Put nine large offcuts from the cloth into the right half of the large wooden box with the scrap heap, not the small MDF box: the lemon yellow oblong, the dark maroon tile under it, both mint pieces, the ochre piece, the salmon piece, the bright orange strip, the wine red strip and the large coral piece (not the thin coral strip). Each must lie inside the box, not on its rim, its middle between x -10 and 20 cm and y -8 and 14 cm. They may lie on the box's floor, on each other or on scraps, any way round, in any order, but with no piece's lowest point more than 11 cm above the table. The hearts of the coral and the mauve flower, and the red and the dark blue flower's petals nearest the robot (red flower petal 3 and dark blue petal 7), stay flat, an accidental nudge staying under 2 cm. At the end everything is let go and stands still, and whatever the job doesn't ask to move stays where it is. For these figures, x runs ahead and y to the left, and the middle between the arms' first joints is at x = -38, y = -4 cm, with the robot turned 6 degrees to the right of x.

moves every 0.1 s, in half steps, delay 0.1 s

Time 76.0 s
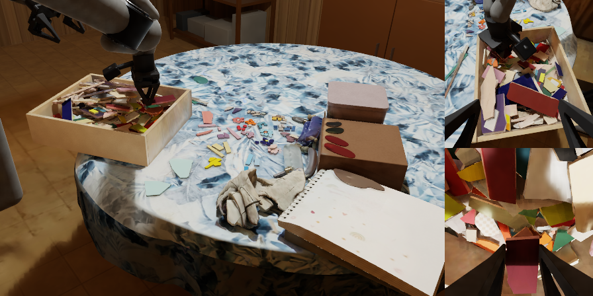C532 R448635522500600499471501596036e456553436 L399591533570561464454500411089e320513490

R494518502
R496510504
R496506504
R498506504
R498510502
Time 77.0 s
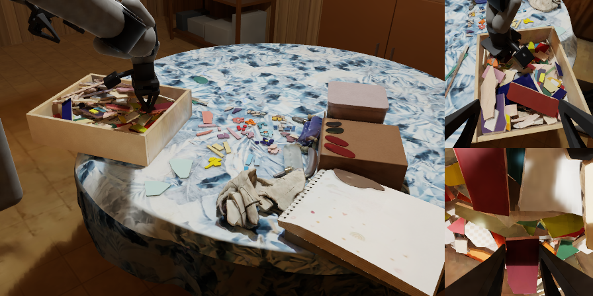C532 R447641523500600499471501596045e453556438 L399591533570561464454500411089e320513490

hold
hold
hold
R511482485498502500500
R522464467496506498500
R532454438494508496500
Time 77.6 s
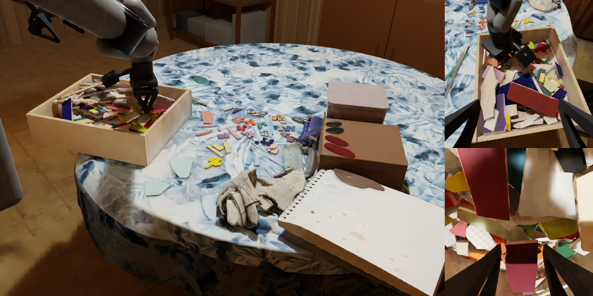C532 R446637521498600499471500596046e457554435 L399591533570561464454500411089e320513490

R537450421496510496500
R533460416498508496524
R531468422498508496524
R525472424498508498514
R519482453
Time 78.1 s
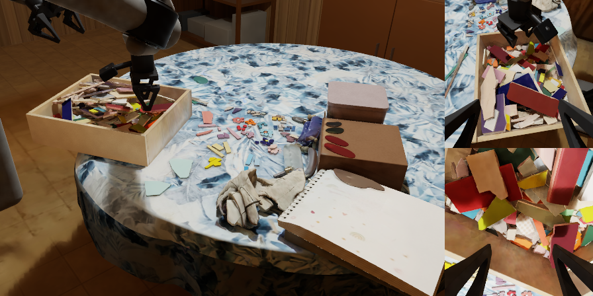C532 R450628505499600498476502597069e470548421 L399591533570561464454500411089e320513490

R519486453500506498500
R516484439502506500500
R513480423500506500500
R523488452500508498500
R519490453500506498500
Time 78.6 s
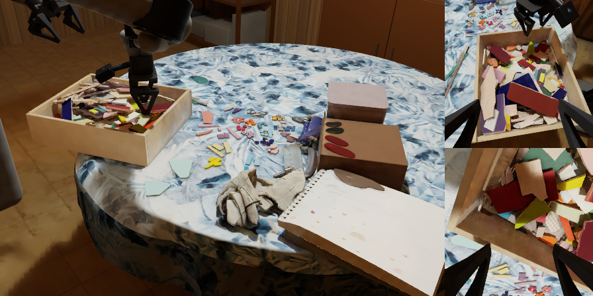C532 R454624490500600499481501598069e477541407 L399591533570561464454500411089e320513490

R512490439502506500500
R513488421500506500500
R519494451498508498500
R519496453500508498500
R512500439
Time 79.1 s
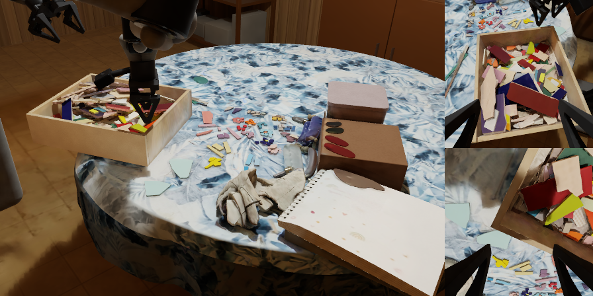C532 R455621478499600501484499599069e479536395 L399591533570561464454500411089e320513490

R517502419498506500500
R521502447498508498500
R519504453500508498500
R512514441500506500500
R515522423498508500500
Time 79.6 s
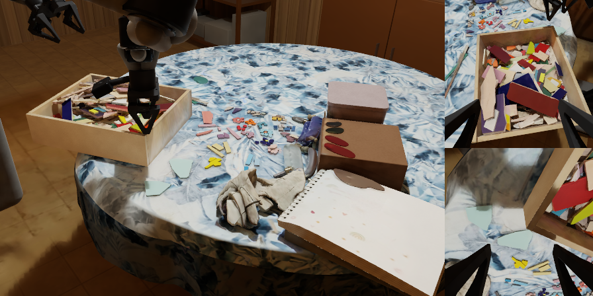C532 R456623464499600500488500599069e480532386 L399591533570561464454500411089e320513490

R519514449500506498500
R513524459500506498500
R511540457500506498500
R508554443498508500500
R507540457498506500500
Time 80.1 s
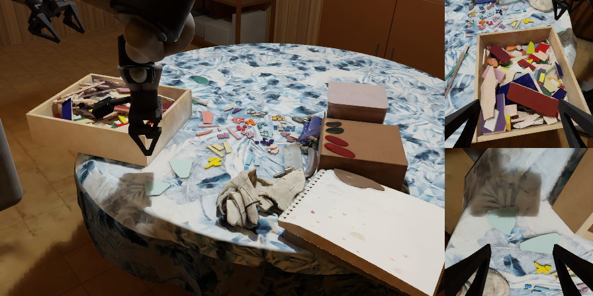C532 R459630452499600500493500600069e479531377 L399591533570561464454500411089e320513490

R509536479500506500500
R507540490
R507544490
R500534494500502500500
R498526494
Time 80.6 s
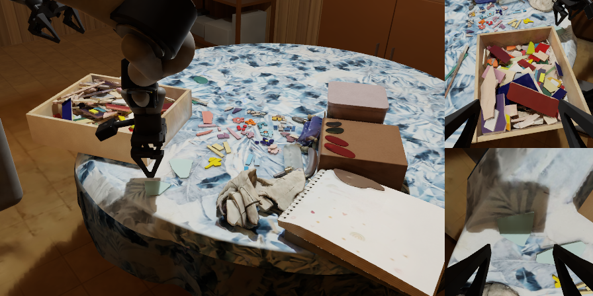C532 R461640447499600500497500600069e479536376 L399591533570561464454500411089e320513490

R500522494
R502520496
R500518496
R500516496
R502514498
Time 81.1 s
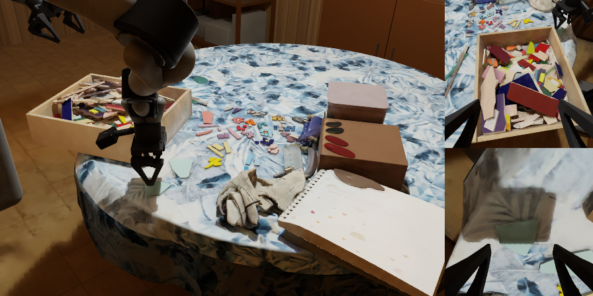C532 R460644446499600500497500600069e479538377 L399591533570561464454500411089e320513490

R502514498
R500514498
R500512498
R502508498
R502504498
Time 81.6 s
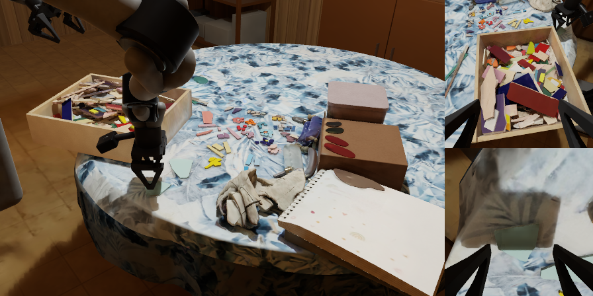C532 R460646446499600500497500600069e479540377 L399591533570561464454500411089e320513490

hold
hold
hold
R502502498
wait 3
R500504496
R500508494
R500512494
R500512494
R500510496
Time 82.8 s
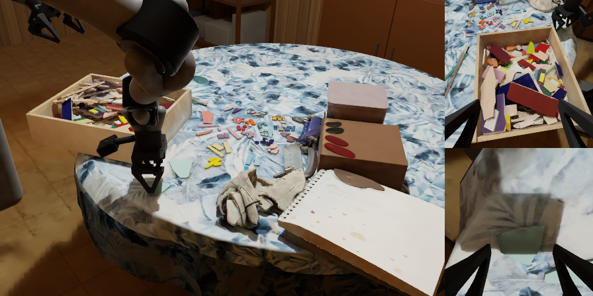C532 R461648445499600500497500600069e479541378 L399591533570561464454500411089e320513490

R500510496
R500506498
R500506498
R500506500
R500508502
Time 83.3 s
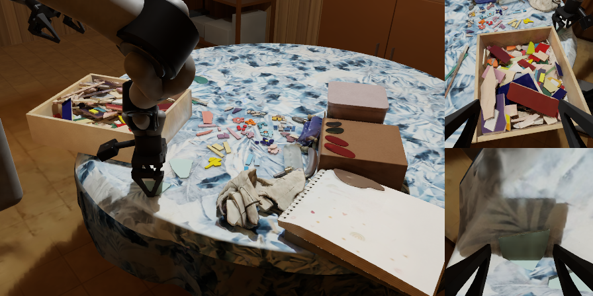C532 R461650444499600500497500600069e479542378 L399591533570561464454500411089e320513490

R498506502
R500504502
hold
R500502502
R498502502
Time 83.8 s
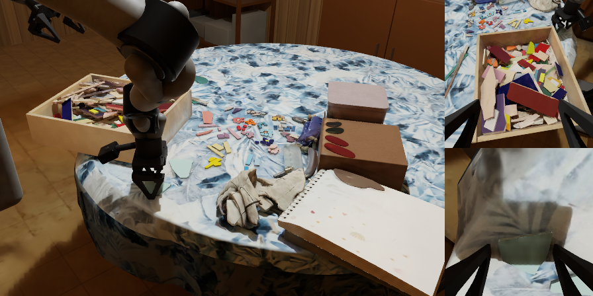C532 R461652444499600500497500600069e479543378 L399591533570561464454500411089e320513490

R500504502
R502504502
R502504502
R500500500
hold
R500498500
R500496498
hold
R500500500500500500460
R498502500500500500460
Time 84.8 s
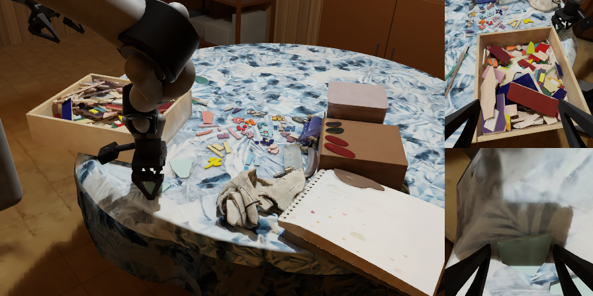C532 R460652444499600500497500600063e479543378 L399591533570561464454500411089e320513490

R500500500500500500460
R500500500500500500460
R500500500500500500460
R500500500500500500460
R506480496498502500490
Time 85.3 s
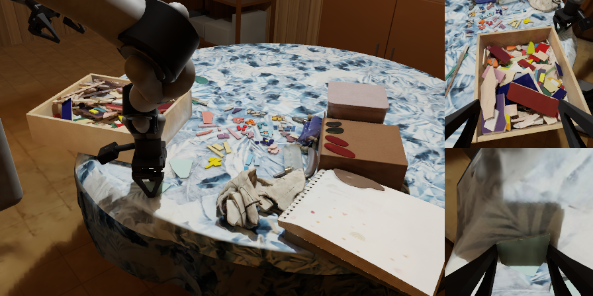C532 R460652444499600500497500600054e479543378 L399591533570561464454500411089e320513490

R512458493496504500490
R510434503498506500490
R509422515
R502410536502506498490
R503400552504510498490
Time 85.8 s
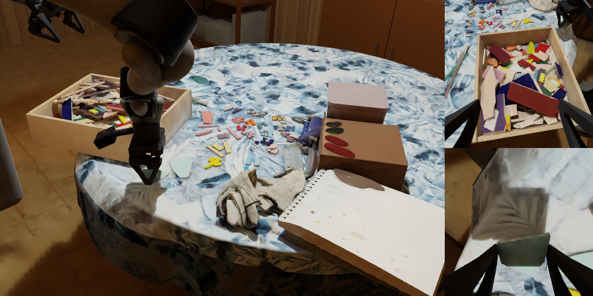C532 R460638446498600498500502600054e479536377 L399591533570561464454500411089e320513490

R499406570506510498490
R495418580506508498490
R491446583504506500490
R487466579504504500490
R491480573
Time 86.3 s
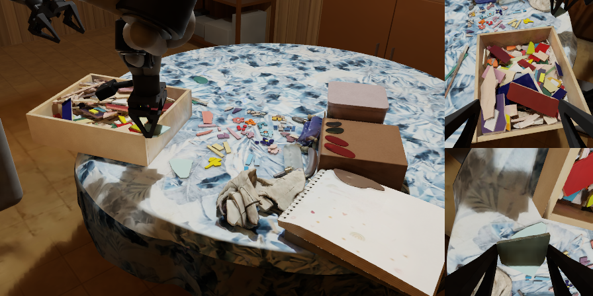C532 R460622462500600503508497600054e480532382 L399591533570561464454500411089e320513490

R491486547500502502490
R491490551502504502490
R492496559500506500490
R489496577500506502490
R485492553
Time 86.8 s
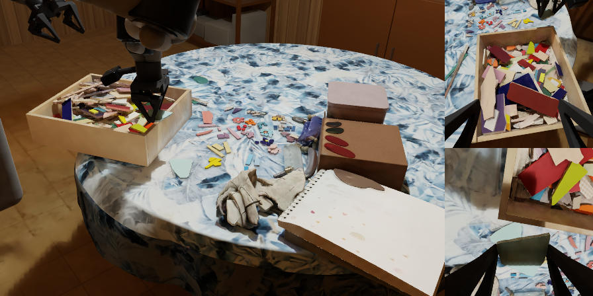C532 R460620477501600504512496599054e480536394 L399591533570561464454500411089e320513490

R489498549502504502490
R494502559500506500490
R491504575500506500490
R485496553
R487502551502504502490
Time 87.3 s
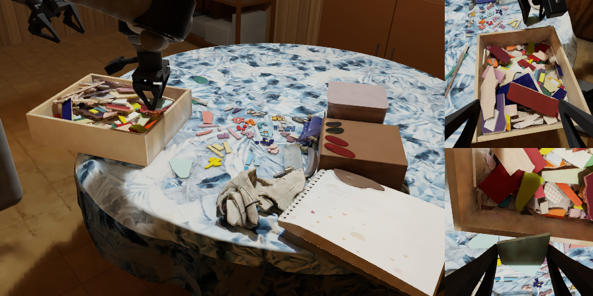C532 R457620493502600506516494599054e476541407 L399591533570561464454500411089e320513490

R494508561502506502490
R495508576502508500490
R485500549
R483508547502502502490
R492518559502504502490
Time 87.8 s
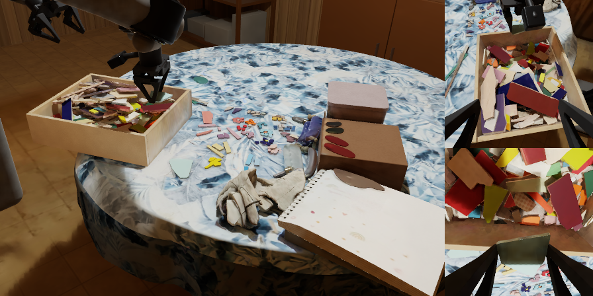C532 R457622505502600507520493598054e472546418 L399591533570561464454500411089e320513490

R495524571502506502490
R483512547
R481518539
R490528539500500502490
R496534538500504500490
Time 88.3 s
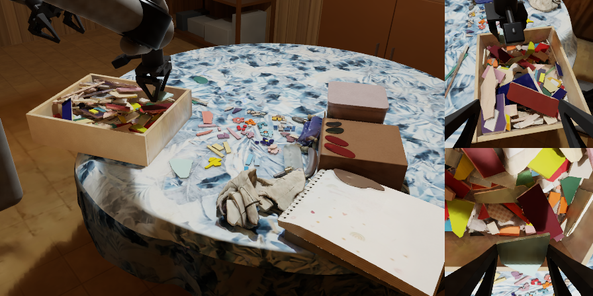C532 R457628517503600507524493597054e465551427 L399591533570561464454500411089e320513490

R486522531
R486516525
R491518517
R497520510
R495516508
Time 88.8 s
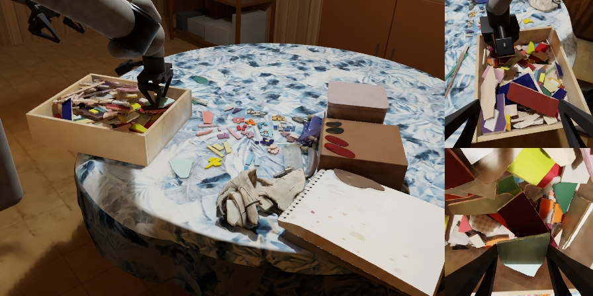C532 R456635522503600507525493596054e460555433 L399591533570561464454500411089e320513490

R495508510
R497506508
R496506506
R498508504
R498510506
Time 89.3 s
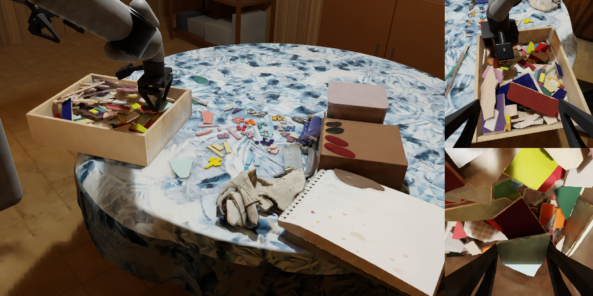C532 R456638522503600507525493597054e458556434 L399591533570561464454500411089e320513490

R496508506
R494502504502500502514
R496502502502500502512
R498502500500500502511
hold
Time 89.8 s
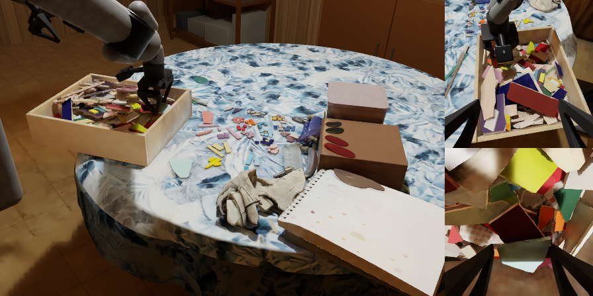C532 R456639523503600508525492596063e457557434 L399591533570561464454500411089e320513490

hold
hold
hold
hold
hold
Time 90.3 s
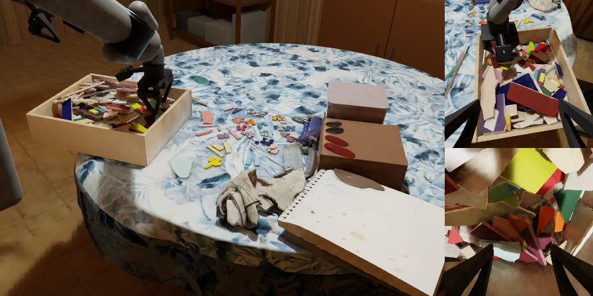C532 R456639523503600508525492596064e458557434 L399591533570561464454500411089e320513490

hold
R507480490496502500500
R517464477494504500500
R522442469498514502500
R528434462502522506500
R529444450507528508510
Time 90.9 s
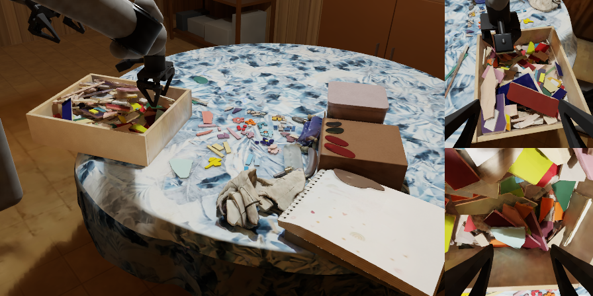C532 R456631520500600507530493595064e462554430 L399591533570561464454500411089e320513490

R530454440509532509510
R534468434511536511507
R538474431511536511500
R525490454505522508500
R521504449505522508500
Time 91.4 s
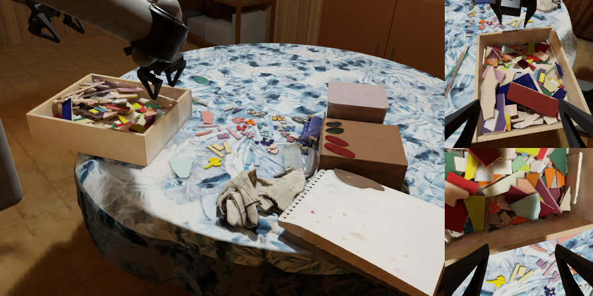C532 R462620506494599516554490584074e474552414 L399591533570561464454500411089e320513490

R518502441509528511500
R517502453505520508500
R529516448503524508500
R522512440507528510500
R517512449505522508500
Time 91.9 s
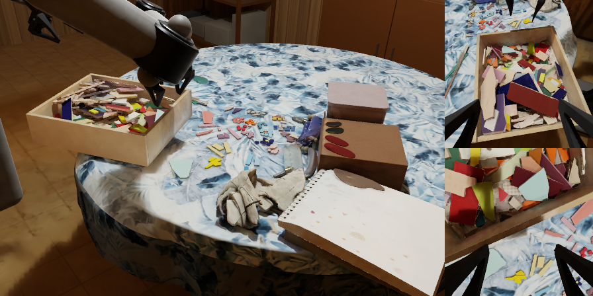C532 R466619495489597524569490571074e478555401 L399591533570561464454500411089e320513490

R524526442501524508500
R522524440505528512500
R515520449505522510500
R518538443501524510500
R518540443505528512500
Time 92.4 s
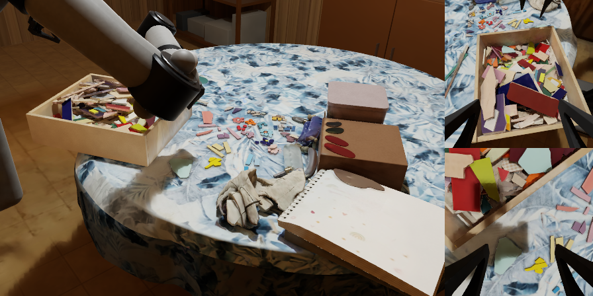C532 R472623483487594530583493555074e479563386 L399591533570561464454500411089e320513490

R513532455503522508500
R511552451501524510500
R510554461505526512500
R502550466503522510500
R496552474498514506500
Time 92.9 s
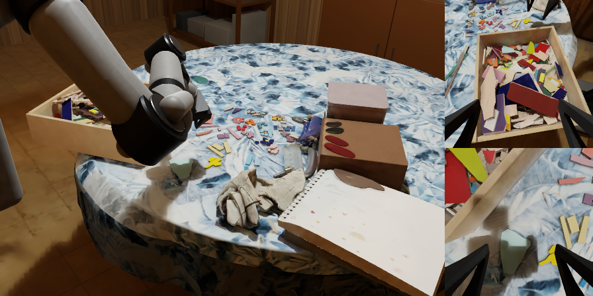C532 R476632474487592538593498536074e475573375 L399591533570561464454500411089e320513490

R495540490500508504500
R502536496502508502500
R500532498502506502500
R496522498
R498516500
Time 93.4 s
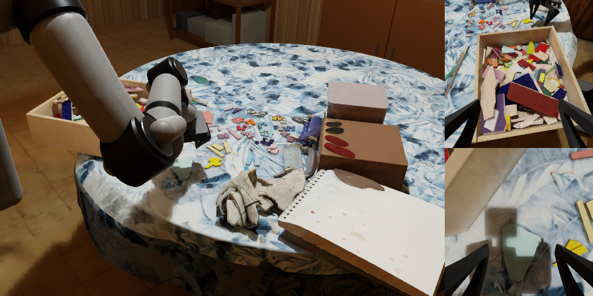C532 R475641471487591539595501530074e471578371 L399591533570561464454500411089e320513490

R502514502
R502516500
R500516500
R498514502
R498514500
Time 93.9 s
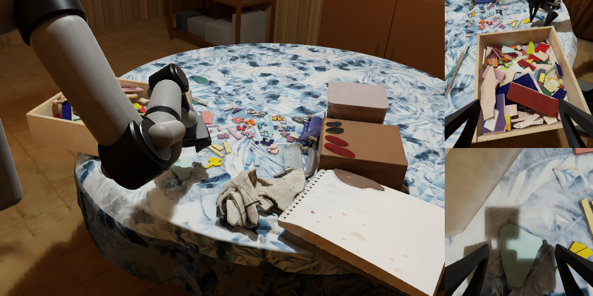C532 R476645471487591539596501529074e470580372 L399591533570561464454500411089e320513490

R500514500
R500510500
R500506500
hold
hold
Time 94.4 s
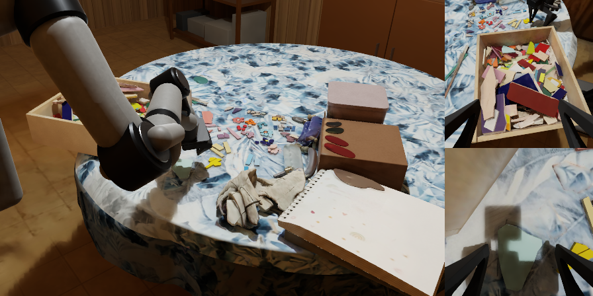C532 R476646471487591540596501529074e470581372 L399591533570561464454500411089e320513490

hold
R498506500
R496512500
R494514498
R494514498
R494514500
R494514500
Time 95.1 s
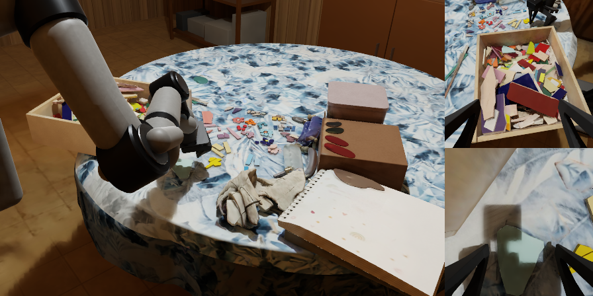C532 R476648471488591540596500529074e469581372 L399591533570561464454500411089e320513490

R494512500
R496510500
R498508500
R498508498
R498508498
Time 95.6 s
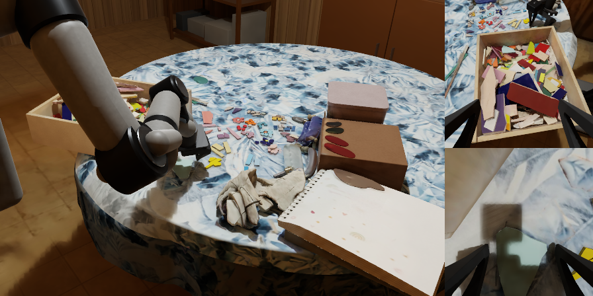C532 R476650471488591540596500529074e468582372 L399591533570561464454500411089e320513490

R498506498
R498506500
R496506500
R496506500
R496506498
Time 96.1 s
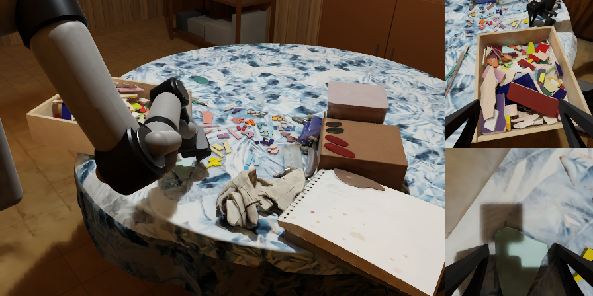C532 R476651471488591540596500529074e468583372 L399591533570561464454500411089e320513490

R498506500
R500500500
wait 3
R500502500500500500460
R500504500500500500460
R502504500500500500460
R502504500500500500460
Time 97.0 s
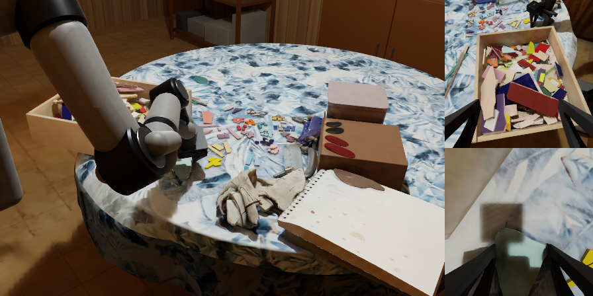C532 R475651471487591540596501529057e468583372 L399591533570561464454500411089e320513490

R500504498500500500460
R502502498500500500460
hold
R500504498
hold
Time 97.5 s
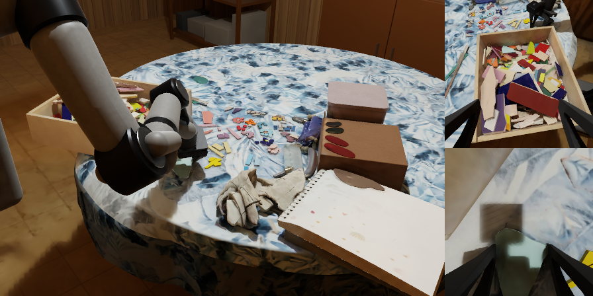C532 R475651472487591540596500529057e469582372 L399591533570561464454500411089e320513490

hold
R501486490496500500490
R501470484494500502490
R497442488496494502490
R496422500498486502490
R493402510500472498490
R485394517502464498490
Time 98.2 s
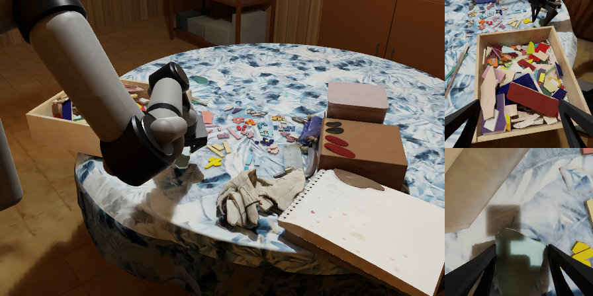C532 R474639470482592536592503538057e473575372 L399591533570561464454500411089e320513490

R472392530502460496490
R460398539504460496490
R445432544504464496490
R439462550504468498490
R433482548502470500490
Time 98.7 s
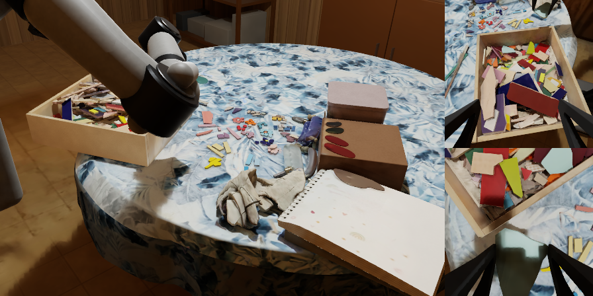C532 R463621478474592530576501565057e479562379 L399591533570561464454500411089e320513490

R437490546500472498490
R437490548502472498490
R433492548502470500490
R435502544502470500490
R437508544502470500490
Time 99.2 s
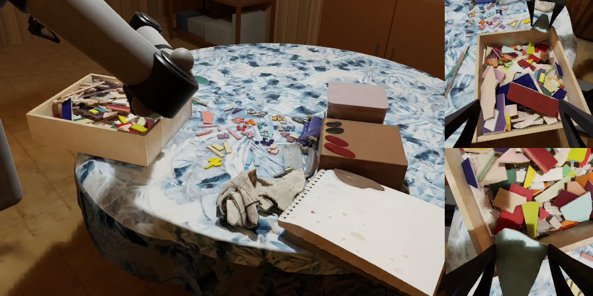C532 R448622489468592523559500581057e478563392 L399591533570561464454500411089e320513490

R437512542500472500490
R450526531500478500490
R464532524502484500490
R475536514500490500490
R482528507
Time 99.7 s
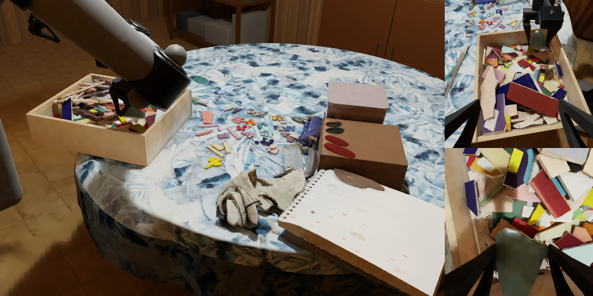C532 R439630496465592518545500589057e474565402 L399591533570561464454500411089e320513490

R484520505
R490516507
R492520503
R494518500
R492510503
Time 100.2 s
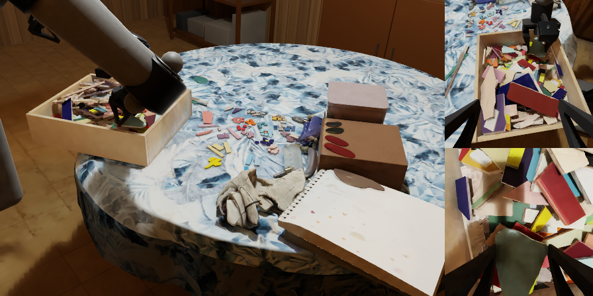C532 R437635496465592517545501589057e473568404 L399591533570561464454500411089e320513490

R494506502
R494506502
R496510502
R494510502
R494506500
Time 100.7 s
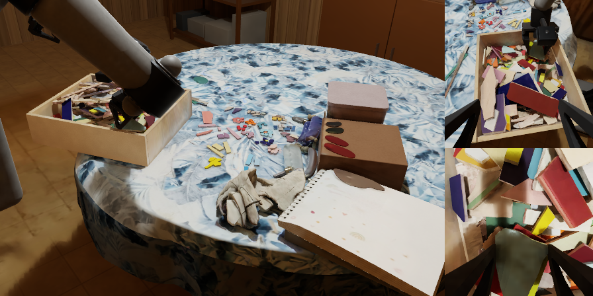C532 R437638497465592517545501589057e472570404 L399591533570561464454500411089e320513490

R494502500502498500514
R496500502502498500512
R496500500500498500511
hold
R496498500
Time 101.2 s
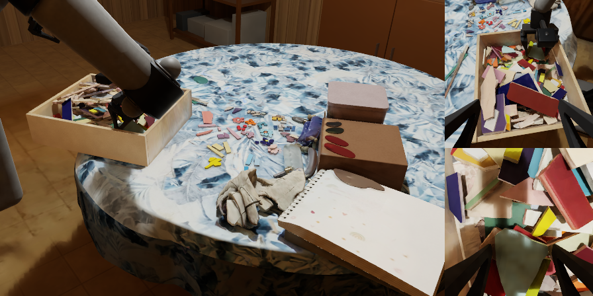C532 R437639497465592517544500590067e472569404 L399591533570561464454500411089e320513490

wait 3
R512478497498502500500
R524456494496504500500
R541438509500514502500
R560434524506526504500
R564442532510532507477
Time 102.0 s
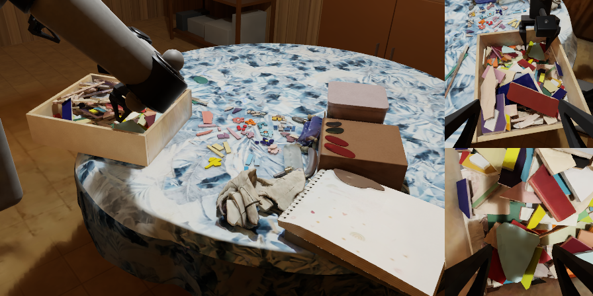C532 R442628499464591521550500586067e473567403 L399591533570561464454500411089e320513490

R562454536515534509477
R565468538515536509487
R558480532511534509500
R539490521507524508500
R546492527509524507500
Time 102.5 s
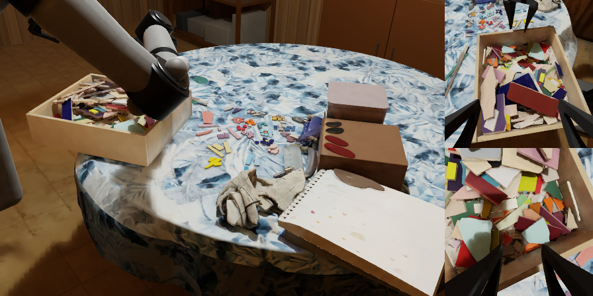C532 R456620507467586539570495571043e474569401 L399591533570561464454500411089e320513490

R552492535513528509500
R548496527508526505500
R544504525507526508500
R550504533511528509500
R550506527509526507500
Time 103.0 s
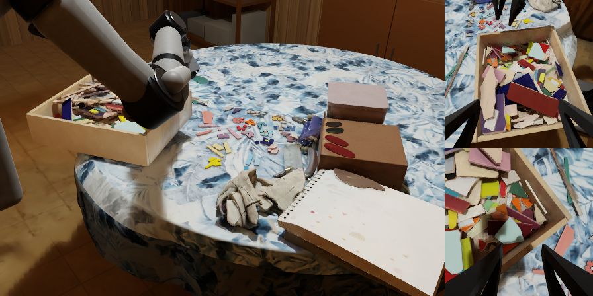C532 R467618515472580553584493554043e472574403 L399591533570561464454500411089e320513490

R548512525509524507500
R552518533511528509500
R546518527509524507500
R540528523509524507500
R544534529511528509500
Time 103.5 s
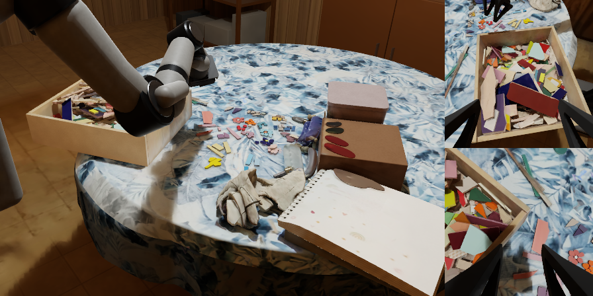C532 R481622522482574565594495533043e466581407 L399591533570561464454500411089e320513490

R541536521509526507500
R529550514509526507500
R525554516512528507500
R521554511509524507500
R510554503505518508500
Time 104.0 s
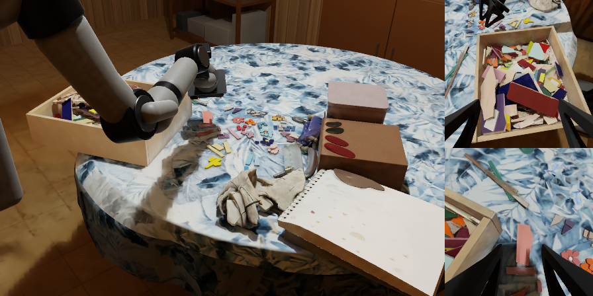C532 R489634527494567574599499510043e459587411 L399591533570561464454500411089e320513490

R508540505504514504500
R508536503504514504500
R506534500504512504500
R504524498502508502500
R504518498
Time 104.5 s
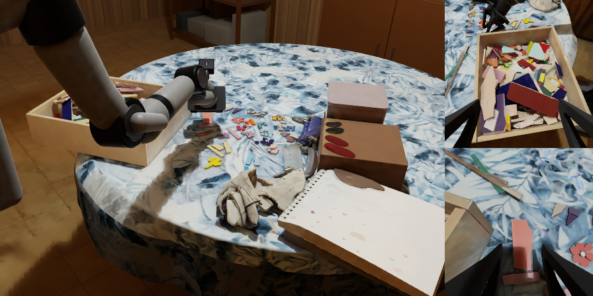C532 R490642528499565576600501501043e455591413 L399591533570561464454500411089e320513490

R506514500
R506516498
R506516496
R506514498
R506514498
